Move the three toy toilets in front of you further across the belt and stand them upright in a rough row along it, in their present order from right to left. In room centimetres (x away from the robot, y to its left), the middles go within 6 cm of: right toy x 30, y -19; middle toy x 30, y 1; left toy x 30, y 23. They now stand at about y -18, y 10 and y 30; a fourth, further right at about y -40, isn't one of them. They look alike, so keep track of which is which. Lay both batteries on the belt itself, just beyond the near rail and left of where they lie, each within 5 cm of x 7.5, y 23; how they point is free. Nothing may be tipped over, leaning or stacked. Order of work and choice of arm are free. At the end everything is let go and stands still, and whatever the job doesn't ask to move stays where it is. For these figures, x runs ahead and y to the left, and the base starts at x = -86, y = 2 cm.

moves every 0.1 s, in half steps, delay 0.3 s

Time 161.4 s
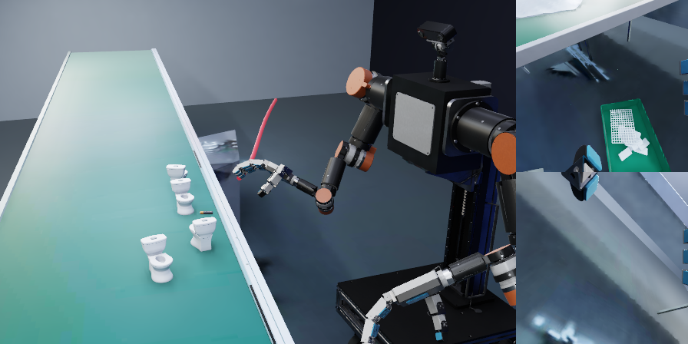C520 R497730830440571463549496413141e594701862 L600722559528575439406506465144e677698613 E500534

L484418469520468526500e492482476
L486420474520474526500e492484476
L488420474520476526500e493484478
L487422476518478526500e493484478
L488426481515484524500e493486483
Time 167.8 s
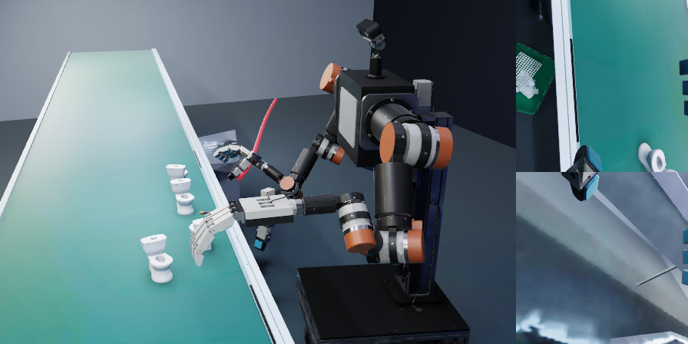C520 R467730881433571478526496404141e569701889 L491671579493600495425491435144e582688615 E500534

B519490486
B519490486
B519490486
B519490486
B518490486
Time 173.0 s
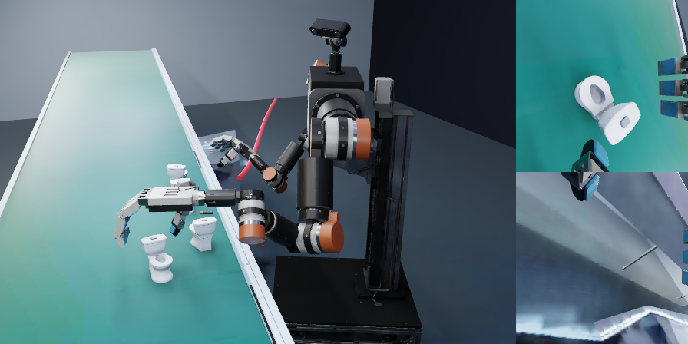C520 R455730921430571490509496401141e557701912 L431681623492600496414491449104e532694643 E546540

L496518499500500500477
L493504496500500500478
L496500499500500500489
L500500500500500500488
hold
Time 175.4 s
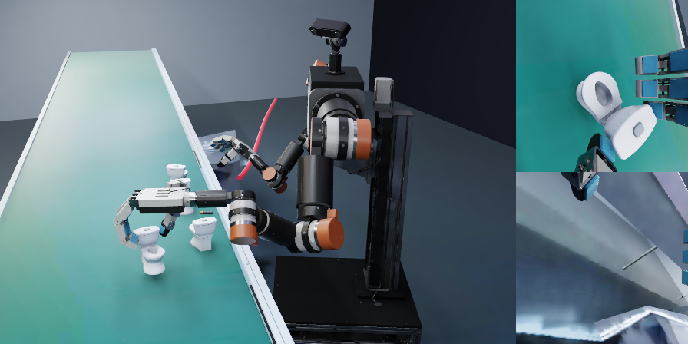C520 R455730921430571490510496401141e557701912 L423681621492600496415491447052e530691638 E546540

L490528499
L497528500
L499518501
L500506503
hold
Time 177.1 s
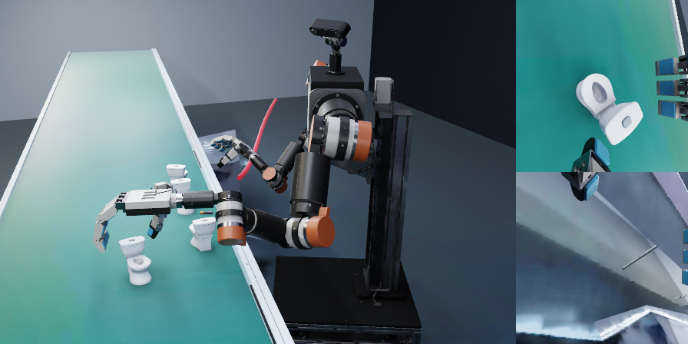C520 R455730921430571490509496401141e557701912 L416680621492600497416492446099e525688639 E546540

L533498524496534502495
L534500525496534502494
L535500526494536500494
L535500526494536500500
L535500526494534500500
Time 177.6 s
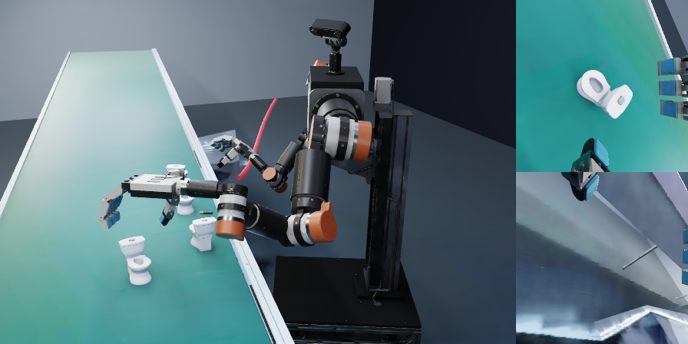C520 R455730921430571490509496401141e557701912 L422672626490599494406489468103e525683631 E546540

L535500526494534500500
L535500526496534502494
L534500528496534502494
L534500528493536502500
L535498526493536502500
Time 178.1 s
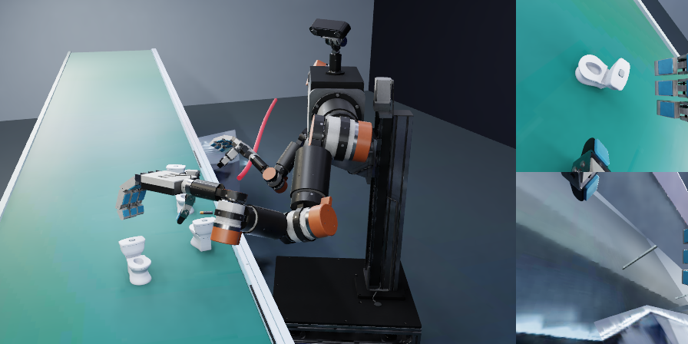C520 R455730921430571490509496401141e557701912 L434673634487599492401487506093e524677626 E546540

L534498528494534500493
L533500526494534500493
L534500525494536500500
L534498528494536500500
L537498530496534502494
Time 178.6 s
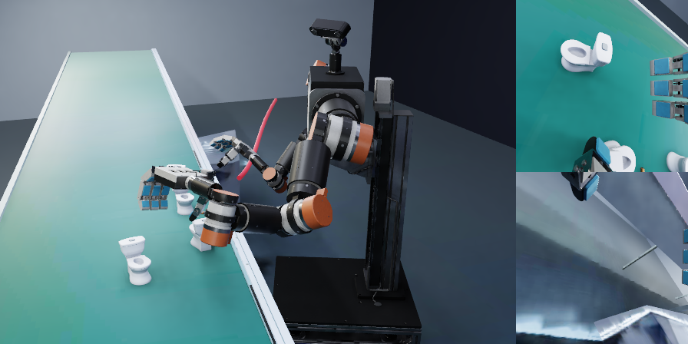C520 R455730921430571490509496401141e557701912 L443673642482598492410487541083e520670623 E546540

L541500532496534502494
L536506529493536502500
L530508524493536502500
L519512517497524500495
L511518512497514500495
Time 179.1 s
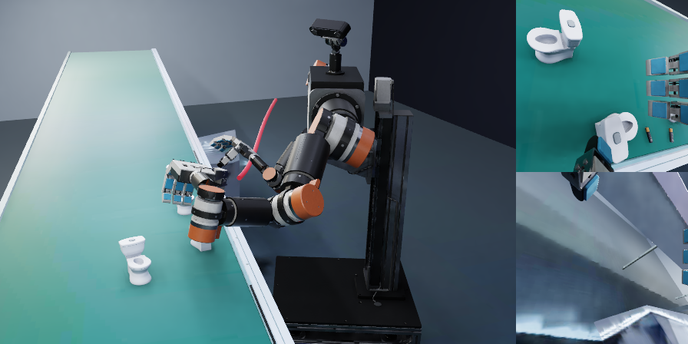C520 R455730921430571490509496401141e557701912 L454674650478597493429489570075e515664624 E546540

L506512505499506499500
hold
hold
hold
L500516494499498501500
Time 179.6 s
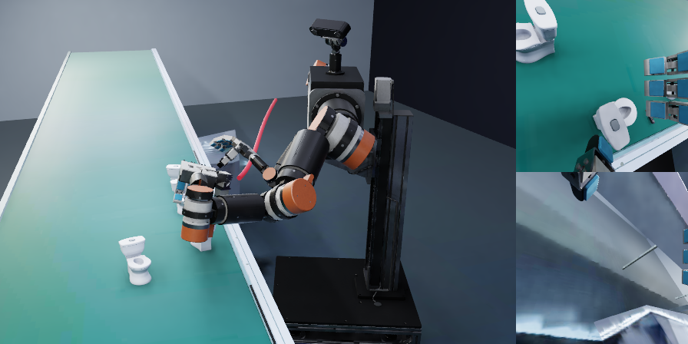C520 R455730921430571490509496401141e557701912 L458677653477597494442491581070e512661625 E546540

L498534490499496501500
L500540492
L500538497
L500534503499500499481
L500532503500500500481
L500518506501500499487e510502495
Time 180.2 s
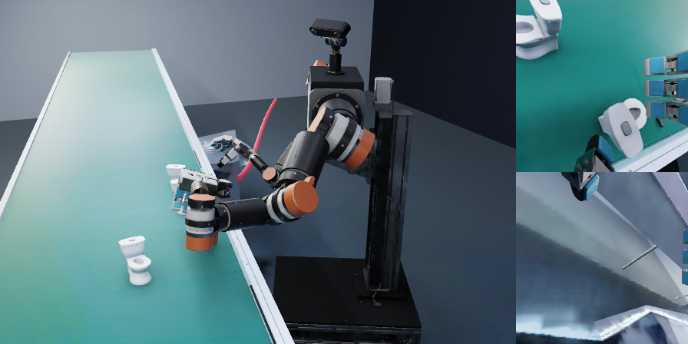C520 R455730921430571490509496401141e557701912 L457683652476597493441491580070e513663625 E546540

L498504509500500497485e508498494
L499502504500500500487
L500500500500500500488
hold
hold
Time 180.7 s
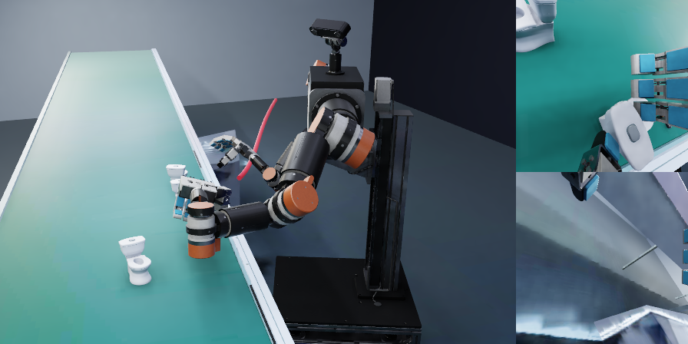C520 R455730921430571490509496401141e557701912 L457688653477597493440492580033e515664625 E546540

hold
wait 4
L500484500
L500468500
L500466500
L500468500
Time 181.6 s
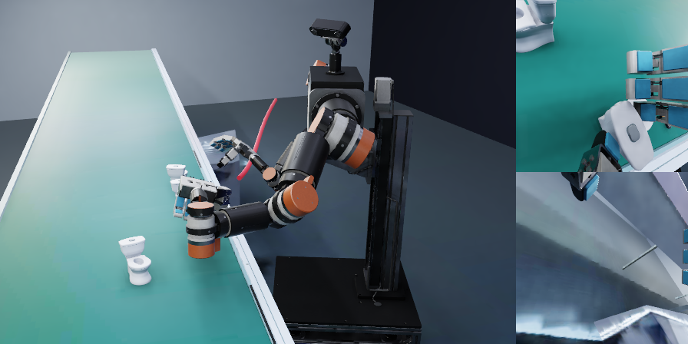C520 R455730921430571490509496401141e557701912 L457688653477597493440492580023e515664625 E546540

L499482499
hold
hold
hold
L472500504500490500500
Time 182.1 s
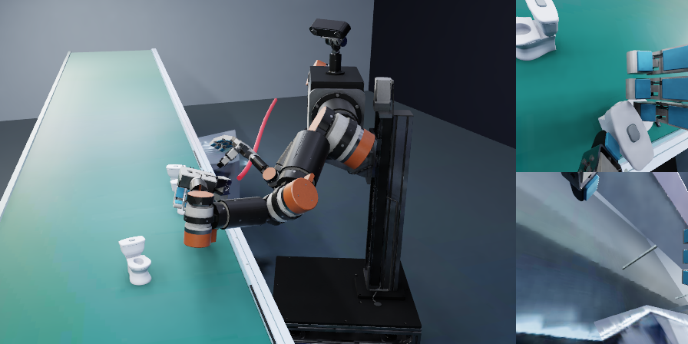C520 R455730921430571490509496401141e557701912 L457681653477597493440492580023e513662625 E546540

L445500507500480500500
L423500509501472501500
L404500511501466501500
L402498514500466500500
L402498514500466500500
L402498514500466500500
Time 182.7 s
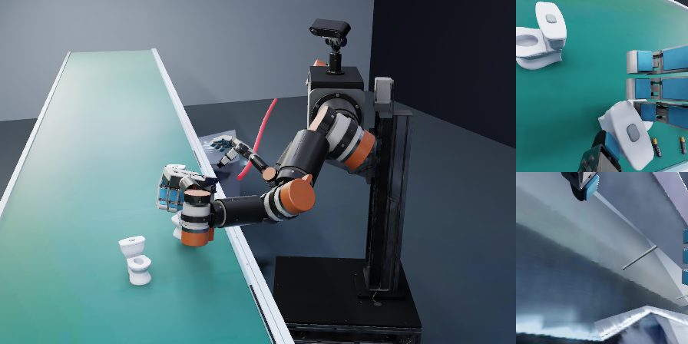C520 R455730921430571490509496401141e557701912 L446681654478597490429491570023e512662626 E546540

L403498512501466501500
L409502512501468501500
L413504513500470500500
L442514510500480500500
L472524507500492500500
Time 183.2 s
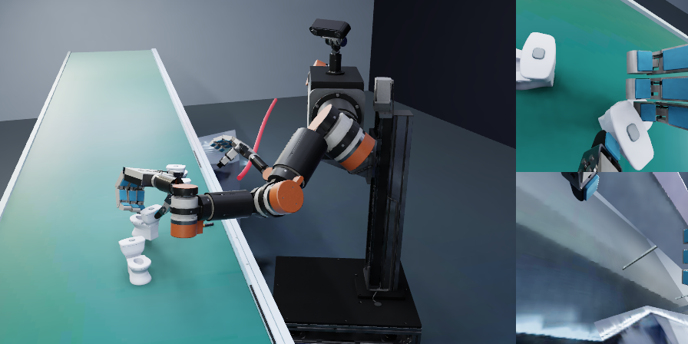C520 R455730921430571490510496401141e557701912 L415681657483597483408491539023e505662635 E546540

L486530504
L496532502
L499520501
L500504500
hold
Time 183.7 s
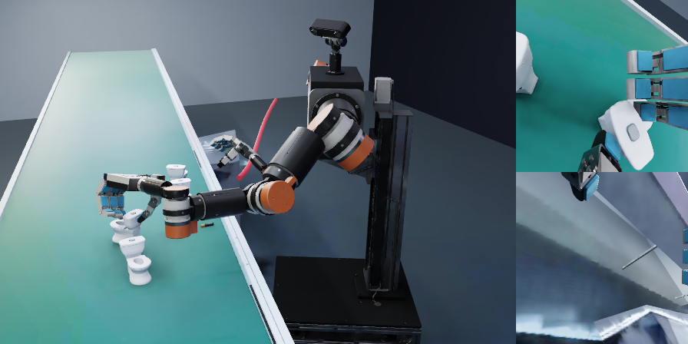C520 R455730922430571490509496401141e557701912 L403687659485597480404491527023e501662641 E546540

hold
L501500499500500500522
L504500498501500499522
L504500498501500499530
L505500497501500501524
L504476498501500501512
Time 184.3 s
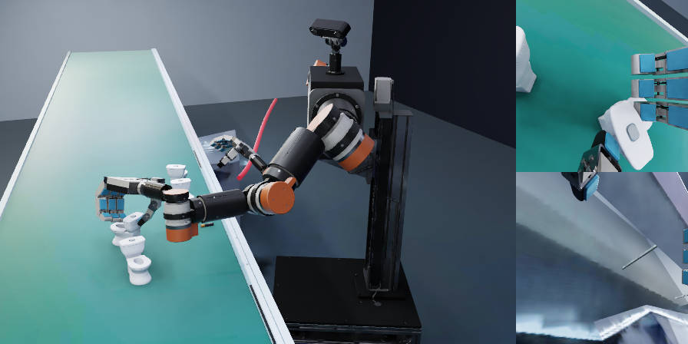C520 R455730922430571490509496401141e557701912 L404688659486597481404492527037e501663641 E546540

L501452499
L503434511496502502506
L507424525496506502505
L517454556496514504500
L526486585495522509500
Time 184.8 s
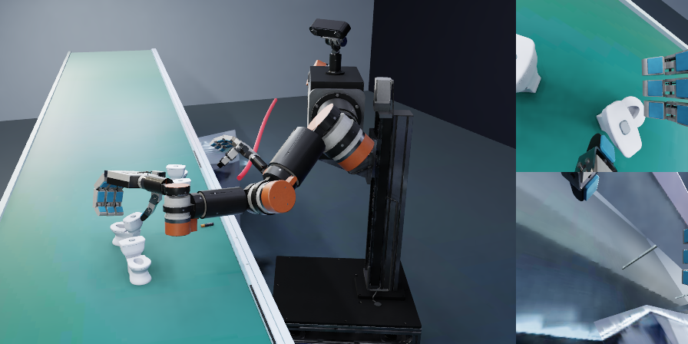C520 R455730922430571490509496401141e557701912 L405681660486597482404491527065e501662640 E546540

L531500595493524507500
L531500595495522506500
L532502593495522506500
L532502593495524506500
L531500595495524506500
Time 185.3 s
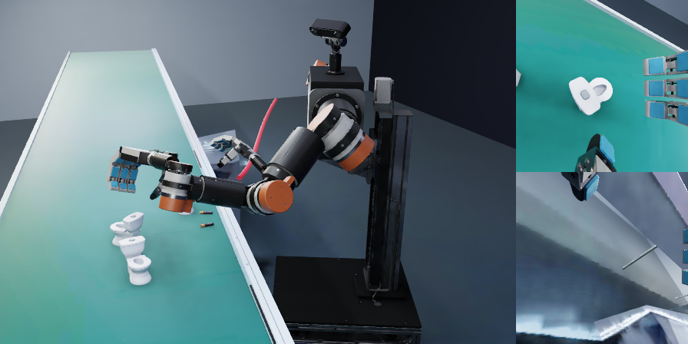C520 R455730921430571490509496401141e557701912 L411672679477595480411488543068e500663643 E546540

L531498595495522506500
L529500593495522506500e486510549
L529500593495524506500e485506553
L530496596495524506500
L532498596495522506500
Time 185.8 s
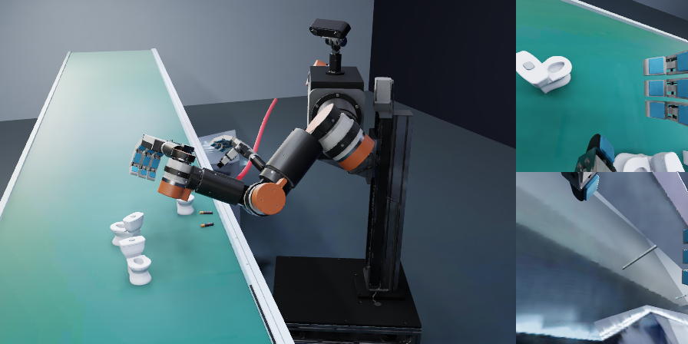C520 R455730921430571490509496401141e557701912 L420672705468593481423486562068e499667652 E546540

L532502593495522506500
L531504592495520506500
L521514564497514503500
L510524533499510501500
L506516514
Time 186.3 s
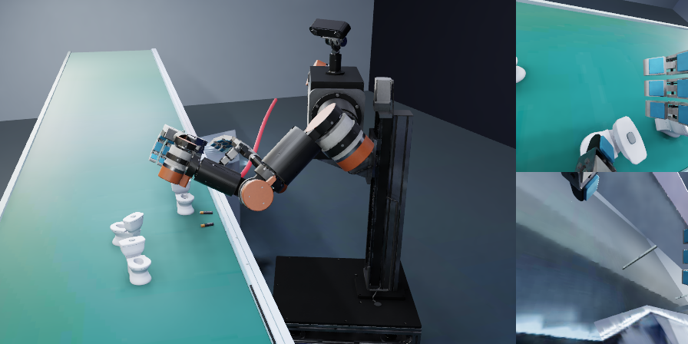C520 R455730921430571490509496401141e557701912 L427672729459590484438486577068e496668664 E546540

L503504503
hold
hold
hold
L499516489499504501500
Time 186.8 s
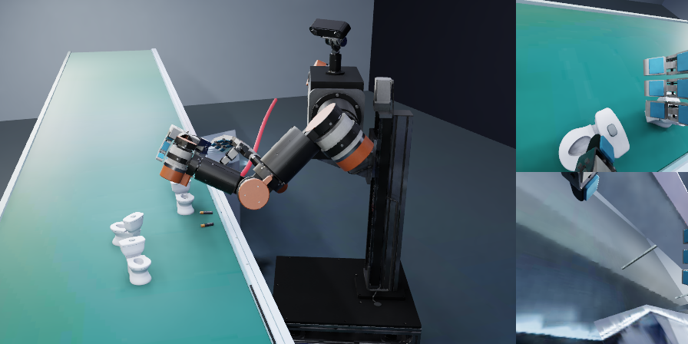C520 R455730922430571490509496401141e557701912 L430676739456589486445486582068e495669669 E546540

L496530478497508500500
L498538485
L500538494
L500538500500500500482
L497534503500500500482
L498520506501500499485
L499504507501500499485
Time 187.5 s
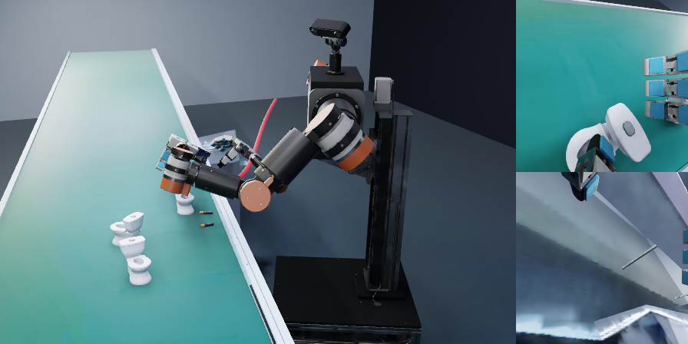C520 R455730922430571490509496401141e557701912 L430684736455588486448487584061e496670668 E546540

L499500504500500500486
L499500501500500500488
hold
hold
hold
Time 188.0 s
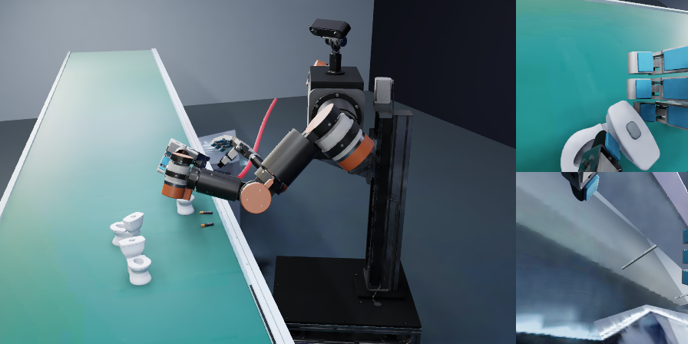C520 R455730922430571490509496401141e557701912 L429688737455589486448487584024e497672669 E546540

hold
hold
L500484500
L501468501
L500466500
L499470499
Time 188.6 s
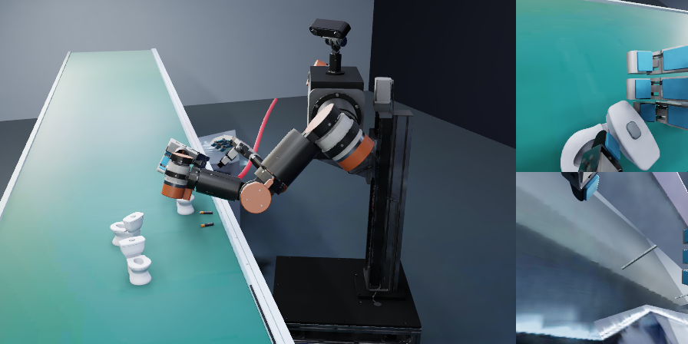C520 R455730922430571490509496401141e557701912 L429687737456589487448487584023e497671669 E546540

L500484500
hold
hold
hold
L485500492500492500500
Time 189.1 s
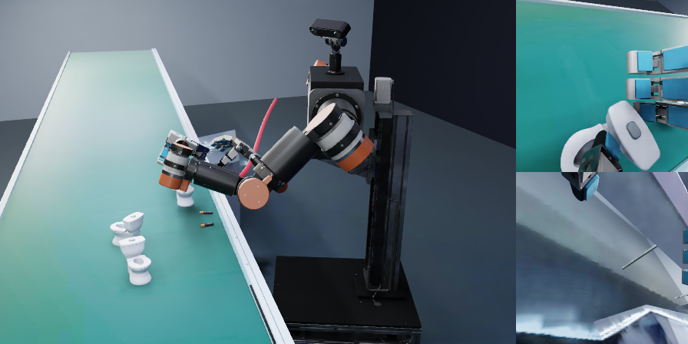C520 R455730922430571490509496401141e557701912 L429680737455589487448486584023e495668669 E546540

L471500485500484500500
L455500479500474500500
L445500475500468500500
L445500472499468501500
L445500472499468501500
L443500474500468500500
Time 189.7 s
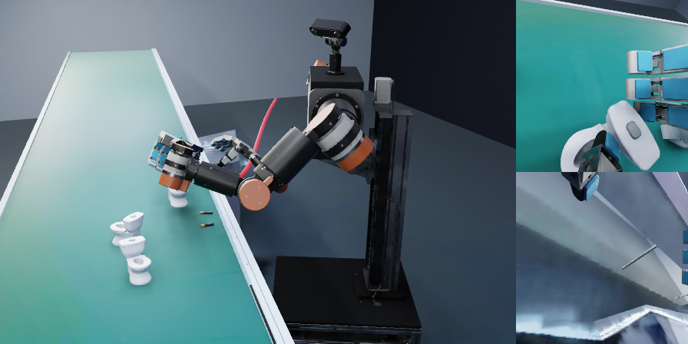C520 R455730922430571490509496401141e557701912 L421680733458589480435487575023e495669668 E546540

L443500474500466500500
L443500474500466500500
L443500474500468500500
L443498474500468500500
L443498474500468500500
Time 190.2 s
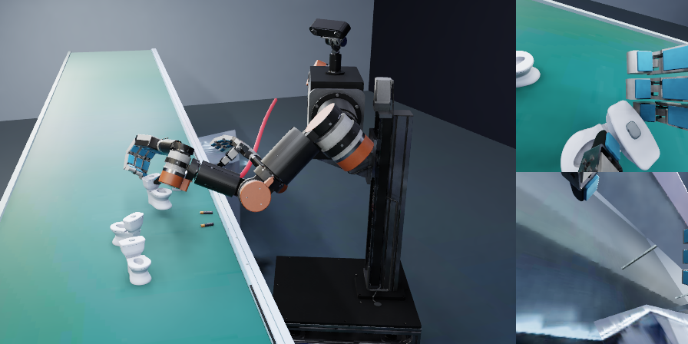C520 R455730922430571490509496401141e557701912 L405680725467588466414487549023e495669669 E546540

L443498474500468500500
L443498474500468503500
L442498475500468503500
L443498476500468500500
L449500479500470500500
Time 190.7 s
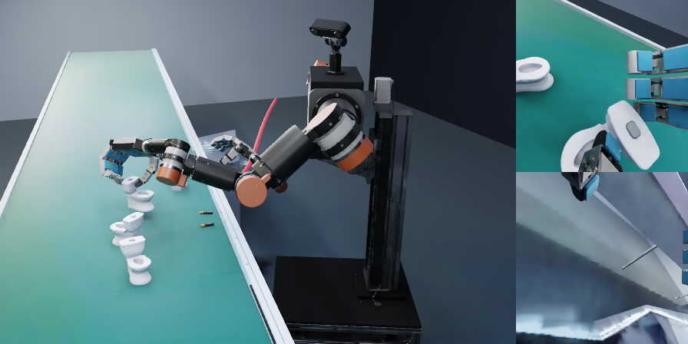C520 R455730922430571490509496401141e557701912 L389680717480588458403487519023e493665674 E546540

L456506483500470500500
L471516488500482500500
L484522494500494500500
L491528498
L497530500
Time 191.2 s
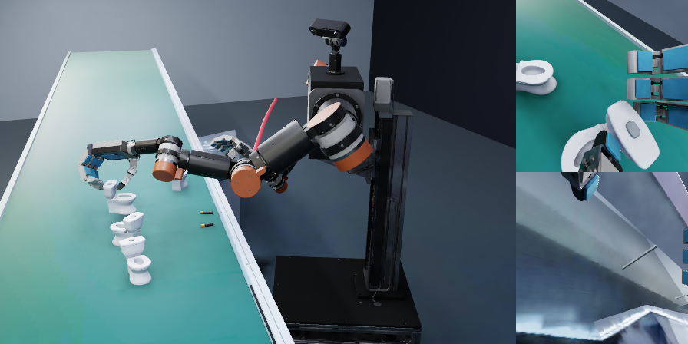C520 R455730922430571490509496401141e557701912 L375682711492588453401486490023e490659682 E546540

L500518500
L500504500
L500500500
hold
hold
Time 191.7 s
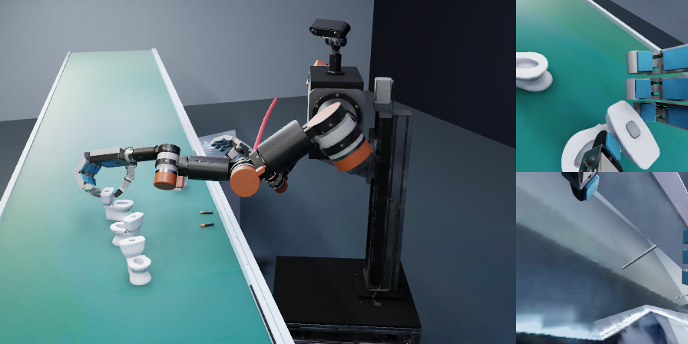C520 R455730922430571490509496401141e557701912 L373687710494588453402487488023e490659684 E546540

hold
L501502501500500500523
L504502501500500500523
L507502501500500500530
L507502501500502500523
L503482500500502500511
L501462499
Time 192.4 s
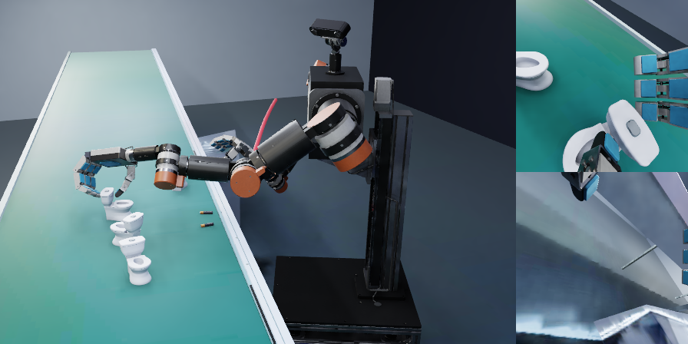C520 R455730922430571490509496401141e557701912 L373687710493588454402486488047e490659683 E546540

L499440499500498500505
L499428499
L499438499
L499456499
L500478500
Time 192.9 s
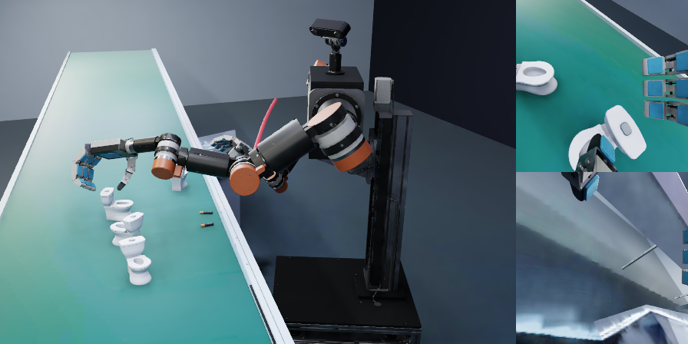C520 R455730922430571490509496401141e557701912 L374678710494589454401488488065e489657683 E546540

L500494500
hold
hold
B496497503
B492495507
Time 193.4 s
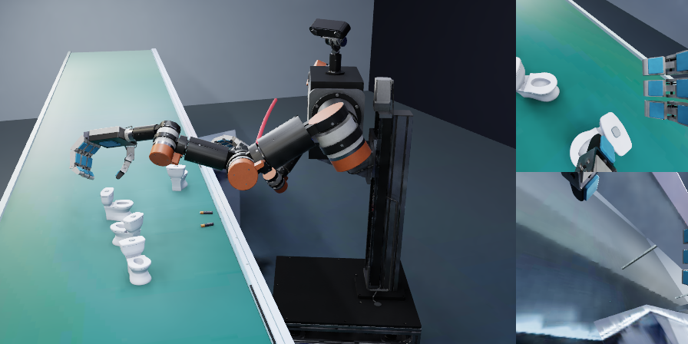C520 R455730922430571490509496401141e557701912 L374670710494588454402487488066e487652683 E546540

B487493509
B484492510
B483491512
B482491513
B482491513
B482491513
B482491514
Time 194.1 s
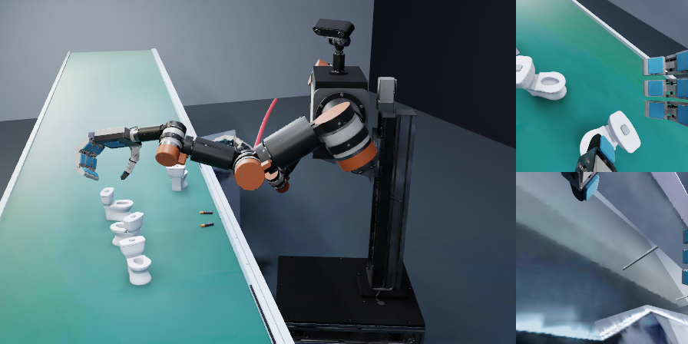C520 R457730921430571489511496401141e559701913 L379670708494588454402487487066e493652683 E546540

B482492514
B482492513
B482491514
B481491513
B481491513
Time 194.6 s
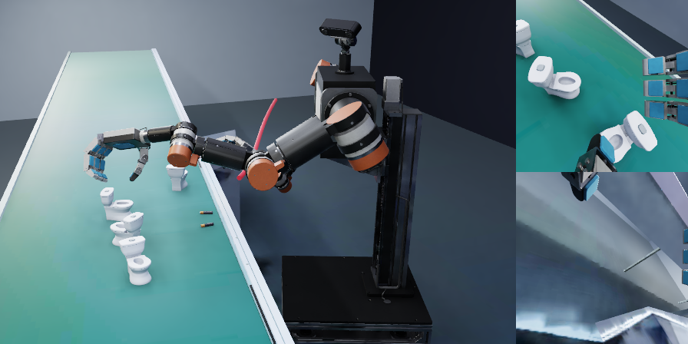C520 R459730919430571487513496401141e561701914 L387670704496588453402487484066e502652682 E546540

B481491514
B482491514
B482491514
B482491513
B482491513
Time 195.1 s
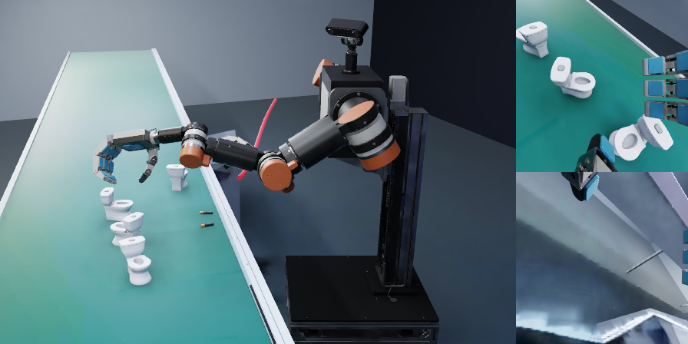C520 R461730918431571485516496401141e564701915 L396670701497588453403487481066e511652682 E546540

B482491513
B482490513
B482490514
B482490514
B482491514
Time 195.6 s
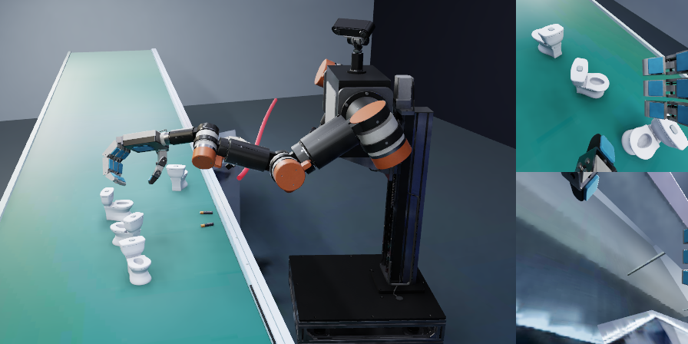C520 R464730916431571483519496402141e566701916 L404670697498588453403487478066e520652682 E546540

B482491513
B482491513
B482491513
B482490514
B482490514
